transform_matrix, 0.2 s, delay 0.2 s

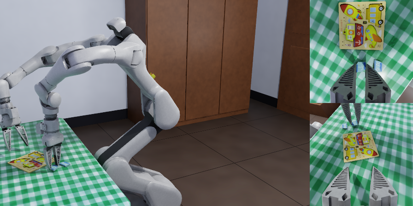R 546 -137 45, -13 40 -91, 95 32 1, 88. L 414 125 27, 4 2 -100, -87 -50 -5, 36. Base. Camera 655 1750 839, -42 -86 -30, -90 44 0
right matrix: -0.297 0.946 -0.130 0.546 0.859 0.324 0.397 -0.137 0.418 0.006 -0.909 0.045; gripper: 0.088
left matrix: 0.499 -0.866 0.043 0.414 -0.867 -0.498 0.024 0.125 0.000 -0.049 -0.999 0.027; gripper: 0.036
base: 0.000 0.000 0.000

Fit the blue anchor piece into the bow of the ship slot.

right matrix: -0.298 0.946 -0.131 0.546 0.859 0.325 0.396 -0.137 0.417 0.005 -0.909 0.045; gripper: 0.089
left matrix: 0.500 -0.865 0.052 0.445 -0.866 -0.499 0.023 0.087 0.006 -0.057 -0.998 0.050; gripper: 0.032
